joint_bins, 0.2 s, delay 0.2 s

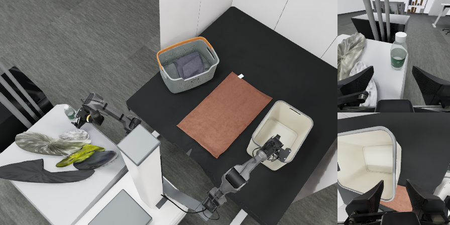R joints -9 93 -86 1 71 77, 368 -361 248, 30 1 -95, -95 -7 -30, 56. L joints 111 150 -52 1 -65 -3, -155 749 -77, -29 83 -48, 94 33 0, 100. Camera -403 -318 1751, 34 30 -89, 67 -74 1

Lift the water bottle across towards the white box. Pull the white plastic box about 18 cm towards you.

128 139 125 128 129 129 142 127 142 95 127 147 128 255
